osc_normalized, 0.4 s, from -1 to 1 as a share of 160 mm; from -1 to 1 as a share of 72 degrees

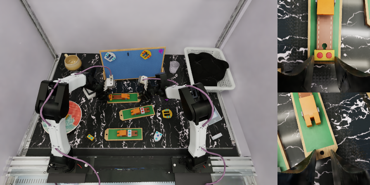R 403 -48 26, 19 86 -48, 98 -21 1, 24. L 392 144 30, 4 -72 -70, -100 -7 2, 37. Camera -124 -21 889, 54 -2 -84, 0 -100 2

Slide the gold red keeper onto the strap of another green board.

[0.000, 0.003, -0.002, 0.000, 0.000, 0.000, 0.42, 0.007, -0.054, 0.001, 0.000, -0.001, 0.001, 0.39]
